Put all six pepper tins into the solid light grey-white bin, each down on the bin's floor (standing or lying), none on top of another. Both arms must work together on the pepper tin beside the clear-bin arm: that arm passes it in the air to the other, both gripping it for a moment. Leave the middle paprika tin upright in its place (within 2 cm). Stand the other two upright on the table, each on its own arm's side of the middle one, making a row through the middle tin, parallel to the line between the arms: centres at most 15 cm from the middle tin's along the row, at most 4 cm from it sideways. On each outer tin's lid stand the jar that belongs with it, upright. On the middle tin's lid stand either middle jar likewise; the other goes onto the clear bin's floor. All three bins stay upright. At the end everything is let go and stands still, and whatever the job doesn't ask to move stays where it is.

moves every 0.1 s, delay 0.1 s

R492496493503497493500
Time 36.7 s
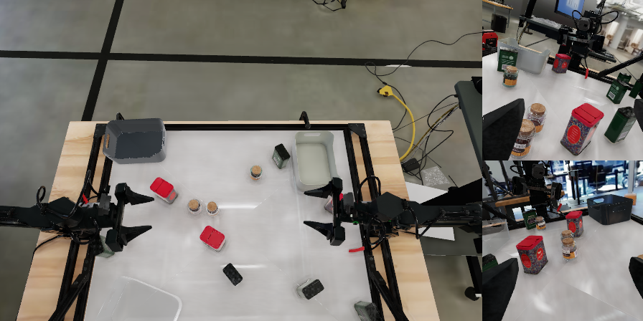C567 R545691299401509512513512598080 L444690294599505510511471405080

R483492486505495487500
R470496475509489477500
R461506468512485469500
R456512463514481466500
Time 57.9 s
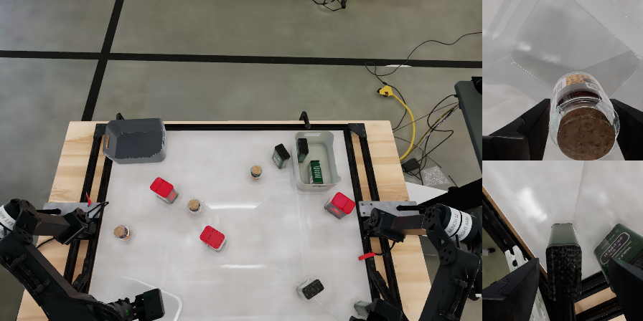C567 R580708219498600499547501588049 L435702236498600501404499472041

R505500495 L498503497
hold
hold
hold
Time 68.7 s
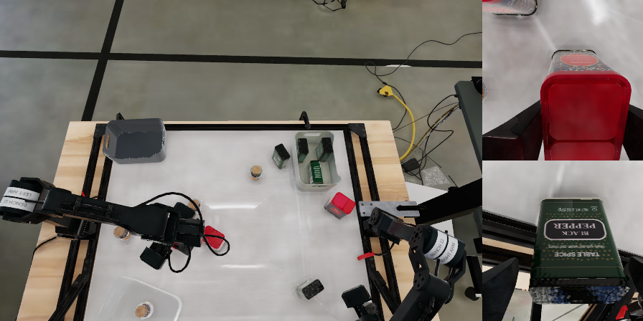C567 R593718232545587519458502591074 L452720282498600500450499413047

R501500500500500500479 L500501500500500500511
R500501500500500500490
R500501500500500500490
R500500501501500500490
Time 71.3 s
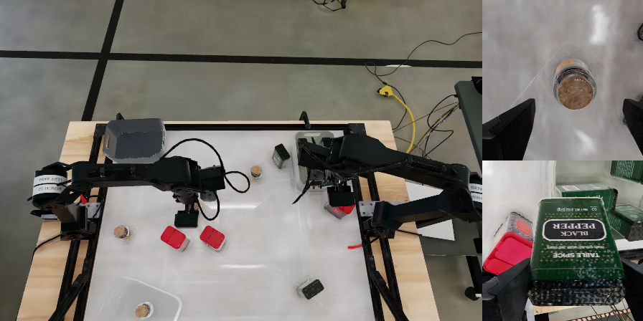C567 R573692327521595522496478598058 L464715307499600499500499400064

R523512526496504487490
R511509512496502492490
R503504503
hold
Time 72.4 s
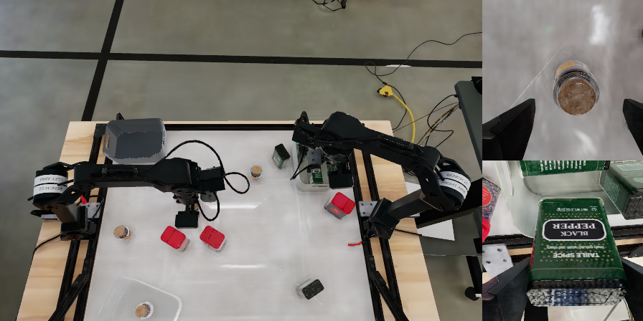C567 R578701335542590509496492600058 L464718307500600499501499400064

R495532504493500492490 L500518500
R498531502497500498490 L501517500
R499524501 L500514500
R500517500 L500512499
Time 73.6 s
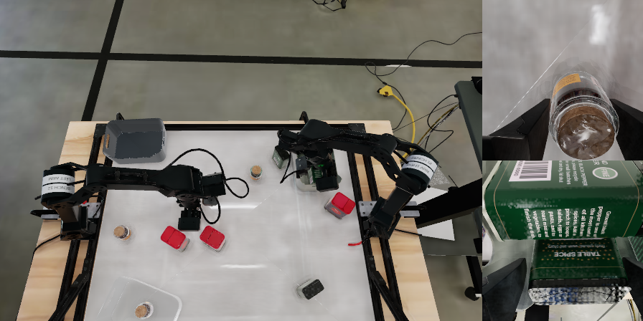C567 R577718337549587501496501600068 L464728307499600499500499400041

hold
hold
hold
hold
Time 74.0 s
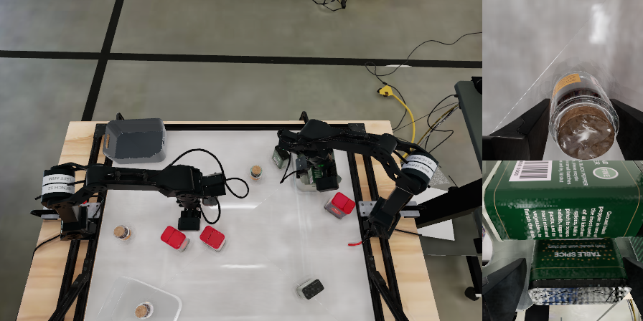C567 R577718337549587501496502600068 L464728307499600499500499400041

R500481500 L500485500
R499462500 L499469500
R485453505502496509513 L503450495
R471454510504492519513 L505442489
R452474517496486520508 L515447474
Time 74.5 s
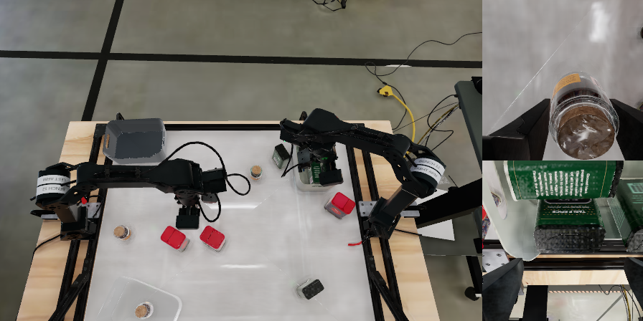C567 R573704338543590503493500600076 L465715306498600499500499400041

R440493521488481516500 L522457463
R435510524489477517500 L528473453499500499490
R436516524495477521500 L529485450
R448516519498482519500 L524500461
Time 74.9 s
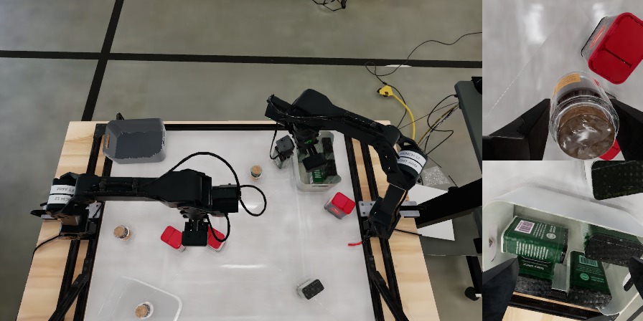C567 R550703346518598499466507594079 L474700291499600499500499400041

R460512515500486515500 L516509473
R479506507500492508500 L508509489
R494502502500497502500 L503502497
hold
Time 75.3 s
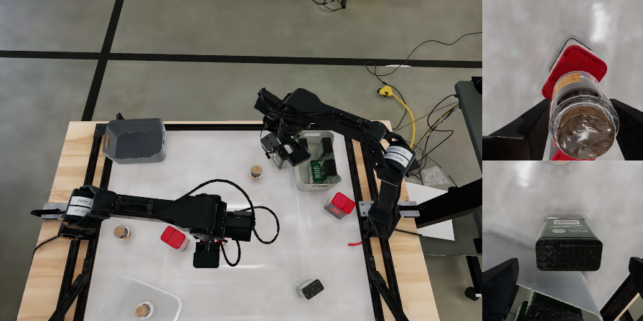C567 R536707351500600500450500587079 L480702282498600499500499400041

hold
hold
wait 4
R500509500 L501507500
R501517501500501500500 L501513501
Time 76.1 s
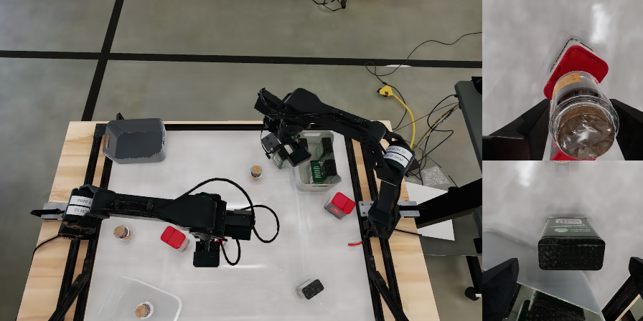C567 R536708351501600499450501587079 L480702282499600499500499400041

R501521501 L501514500
R500519500 L500511500
R500514500 L500506500
R500510500 L500505500
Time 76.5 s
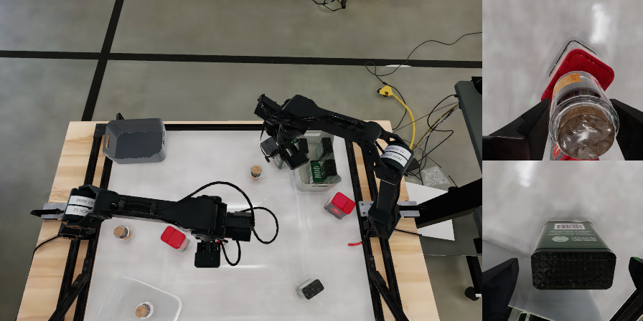C567 R537715351501600499451501587079 L480707282499600499500499400041

R500505500500500500467 L500502500500500500514
R500503500500500500467 L500502500500500500514
R501501500500500500479 L500501500500500500511
R501501499500500500490
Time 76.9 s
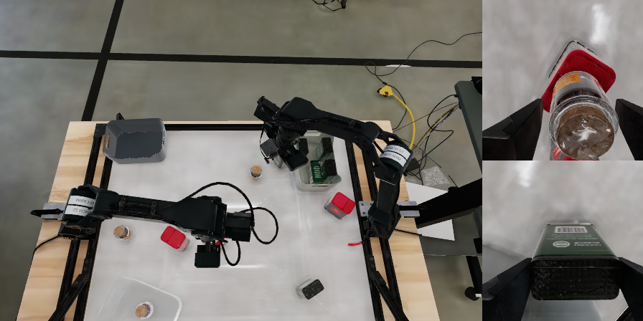C567 R537717351501600499451501587058 L480708282499600499500499400053

R500501499500500500490
R500501500500500500490
hold
R501487499 L485494501500500500511
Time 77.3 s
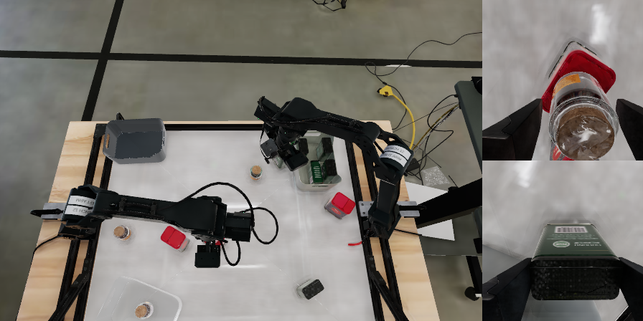C567 R537717351501600500451501587058 L480708282499600499500499400053

R502474498 L470486502500500500511
R502457499 L449492504500500501507
R503448499 L437502505
R511447501501505501490 L430508506
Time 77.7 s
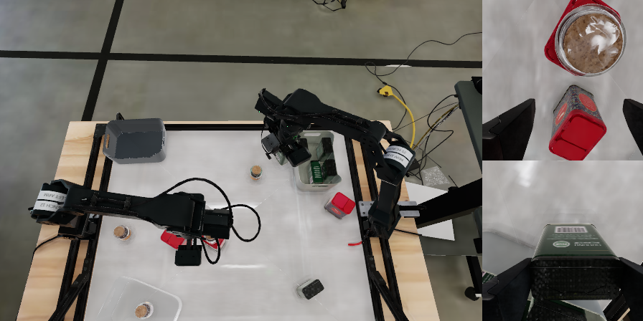C567 R537705351501600499451501587058 L465704283499600499500499400064

R519452501501508502490 L430508505
R535467504501515502490 L429508505
R546481507501521502490 L430508505
R551497510499525500490 L431508505
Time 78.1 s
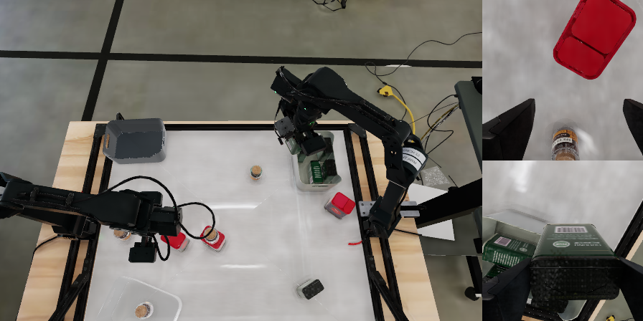C567 R547688353499600501465499593058 L437707285499600499500499400064

R550507511497524498490 L431508506500500501500
R535514508497517498490 L443506504
R521518505499510499490 L456504503
R508511501500504500490 L477502502
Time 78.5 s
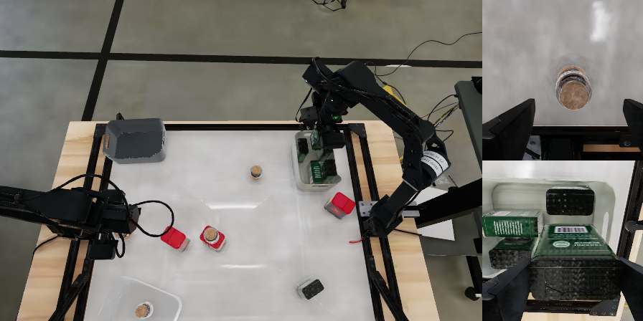C567 R564691357501600499492502600058 L412709287498600499500499400064

R503503500 L493501501
hold
hold
hold
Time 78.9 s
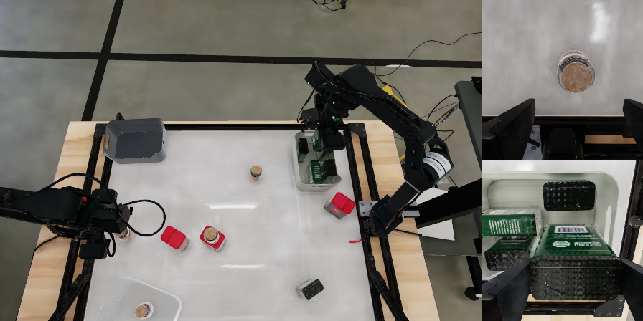C567 R565693357501600498495502600058 L408709287498600499500499400064

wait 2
R500513500 L501509499
R500526501 L502518499
R500534501 L503523500
R500535501 L504523500
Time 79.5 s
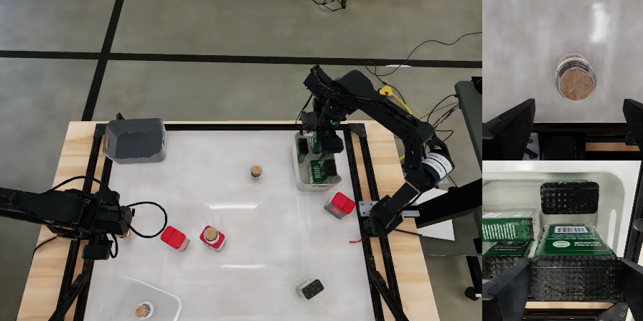C567 R565699357501600499495501600058 L409714287499600499500499400064

R500534501 L502524500
R500532500 L501525500
R500525500 L500522500
R500518500 L500519500
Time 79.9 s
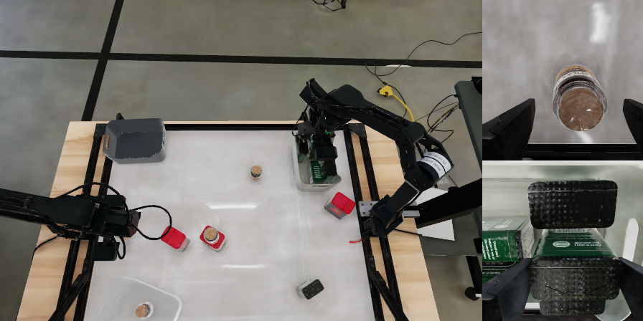C567 R565712357501600499495501600058 L410723287499600499500499400064

R500511501 L499514500
R500508500 L499510500
R500504500500500500514 L499505500500500501465
R500502500500500500510 L499503500500500501465
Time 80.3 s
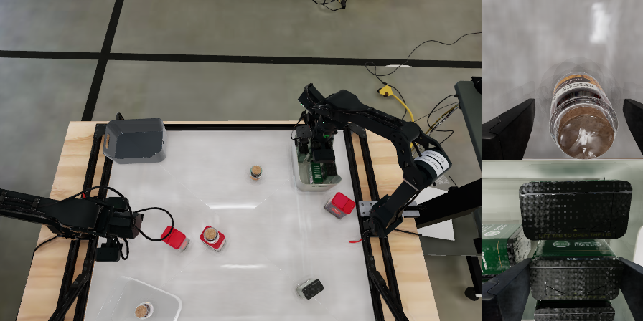C567 R565716357501600499495501600059 L410728287499600499500499400059

R501502500500500500507 L499501500500500500477
L499501500500500500489
L499500500500500500489
L499500500500500500489
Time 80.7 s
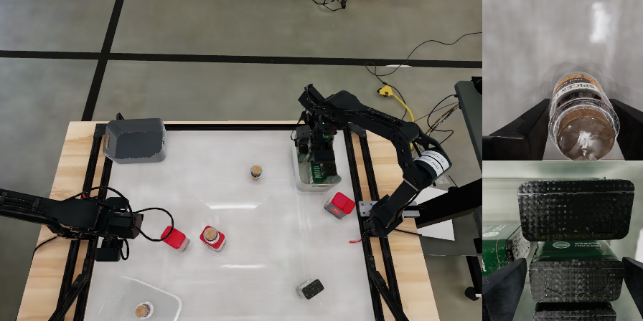C567 R565717357501600499495501600068 L410728287499600499500499400041

hold
hold
hold
R500485498 L500487500
R500469497 L501474500
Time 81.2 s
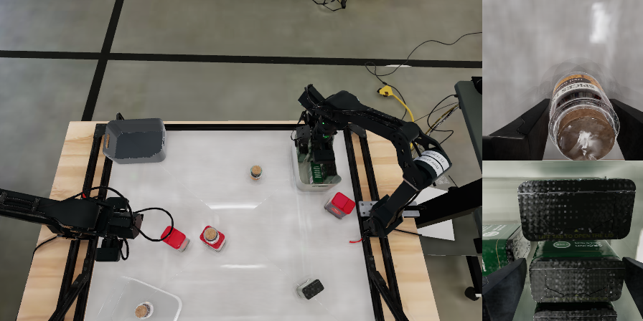C567 R565716357500600499495501600068 L410728287499600499500499400041

R500466481500507500500 L513461499
R500472464499513500500 L524456497
R503487448499519500500 L538461495
R508499441499522500500 L544469494
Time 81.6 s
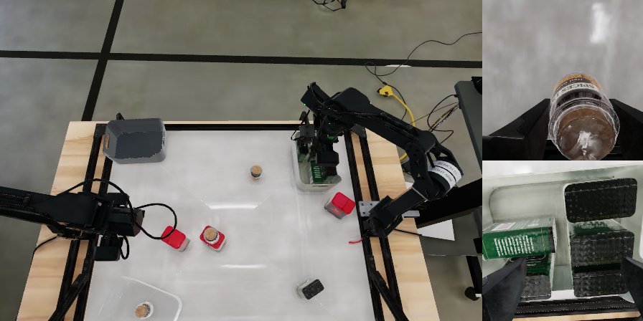C567 R566704344501600499510501600068 L418711286498600499500499400041

R514507439499523500500 L551478494
R519508441499524500500 L553483493
R525509444499524500500 L553488493
R529509447499525500500 L552490493
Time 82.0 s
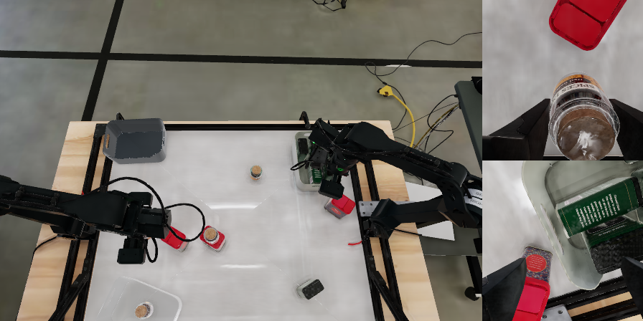C567 R573706320501600499542501591068 L440704283498600499500499400041

R526508459500520500500 L541493495
R521505471500516500500 L530495496500500499490
R512502486500508500500 L514498498
R504501496 L505499500
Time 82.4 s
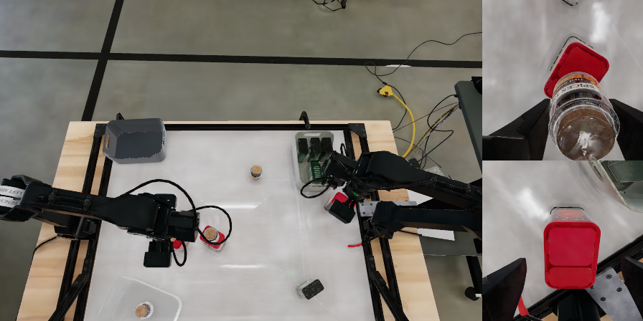C567 R582708308501600499562500579068 L452702281499600499500499400041

hold
hold
hold
hold
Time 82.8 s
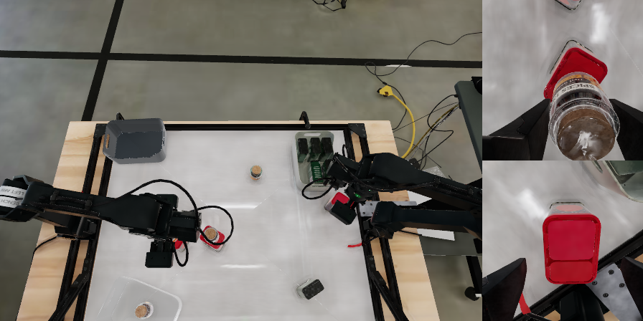C567 R582708308500600499561500579068 L452702281499600499500499400041

R500510499 L501507499
R499521499 L500514500
R499524500 L499514500
R499522501 L500510500
R500516500 L500507500
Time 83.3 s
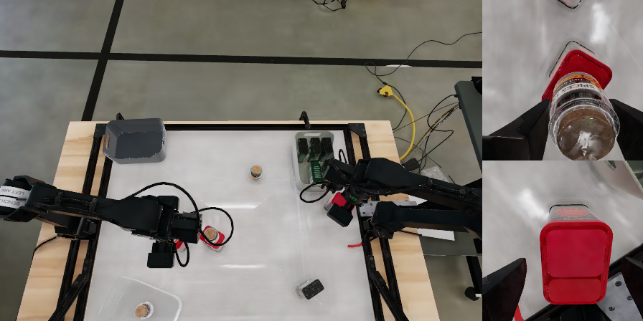C567 R582716308501600499561500580068 L452707281499600499500499400041

R500511500 L500505500
R499506501500500500467 L500503500500500500514
R499503501500500500467 L500502500500500500514
R500501500500500500479 L500501500500500500511
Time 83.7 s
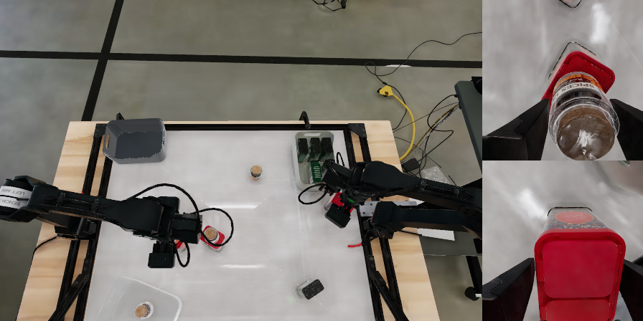C567 R582719308501600499561500579051 L452708281499600499500499400048

R500497500500500501489
R501497500500500500489
R500498500500500500489
hold
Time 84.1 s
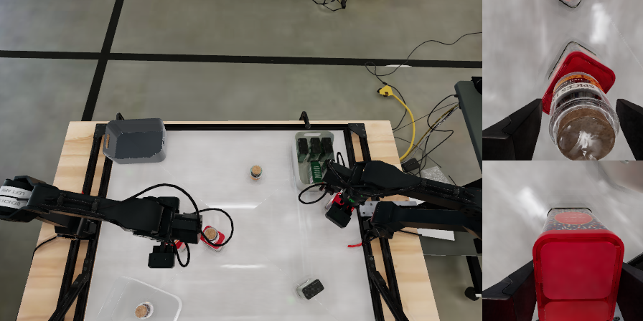C567 R582719307501600498561500579046 L452708281499600499500499400053

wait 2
R483491495 L494490501500500499500
R466483489500501501490 L489479502499500497500
R446484482500503501490 L476472503499500492500
R437490478500504501490 L464471504499500488500
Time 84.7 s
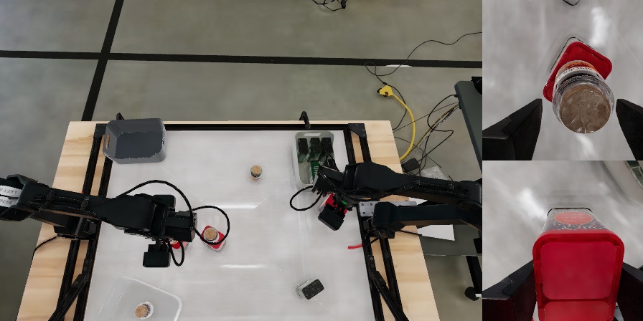C567 R571715304501600499561500579046 L447702282503600499501499400053

R430494476500503501490 L460477505499500487500
R430496477500503501490 L460483505498500488500
R430497476500503501490 L471496503499500491500
R430496476500504501490 L482506502499500494500
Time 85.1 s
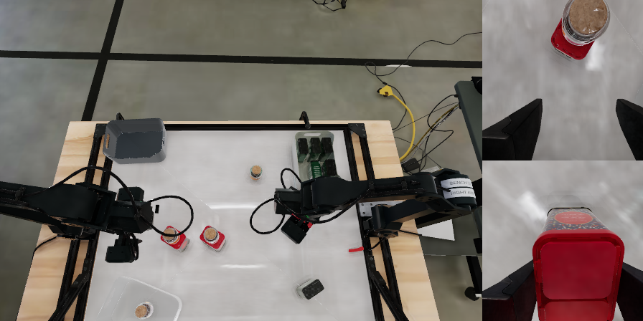C567 R546713295500600500564500577046 L434695284518598497500497400053

R431495476500503501490 L492507501
R431495477500503501490 L498501501
R444496481
R456497485500502500490
